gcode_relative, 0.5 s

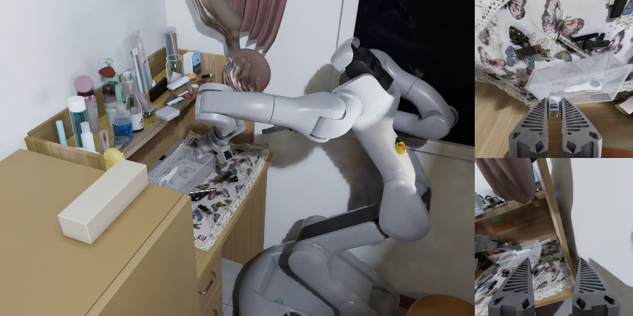R 327 -264 174, 91 0 -41, -12 -96 -27, 118. L 558 -45 124, 59 -34 -73, 45 89 -5, 35. Camera -124 1236 1090, 31 -77 -56, -93 -37 0

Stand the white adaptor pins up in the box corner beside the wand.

T2 G91 G1 X47.4 Y-23.4 Z-39.8 A0.7 B-4.1 C-1.9 S30.0
